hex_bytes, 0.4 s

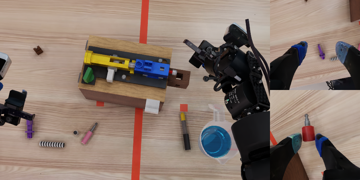R 165 770 271, -15 91 40, 80 35 -48, 22. L -252 639 157, 12 88 47, 95 4 -32, 46. Camera 819, 0 97 24, 100 0 0

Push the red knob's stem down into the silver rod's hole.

80880C7FC8028147DDFFF80080080080080080081A
